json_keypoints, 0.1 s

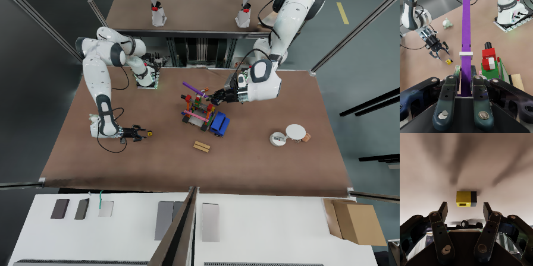R 555 -440 42, -20 68 -70, -96 -29 0, 62. L 454 68 422, -17 -86 -48, -89 35 -30, 14. Camera 877 25 1053, -31 0 -95, -2 100 0
{"right": {"points": [579.3, -521.3, 126.4, 593.8, -427.7, 42.0, 515.6, -451.7, 41.7]}, "left": {"points": [475.3, 171.0, 480.2, 439.4, 74.1, 416.9, 469.5, 62.2, 427.2]}}

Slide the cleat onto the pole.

{"right": {"points": [575.9, -511.4, 115.8, 590.5, -418.0, 31.3, 512.2, -442.1, 30.8]}, "left": {"points": [475.3, 170.9, 480.3, 445.6, 71.6, 419.0, 463.3, 64.6, 425.0]}}
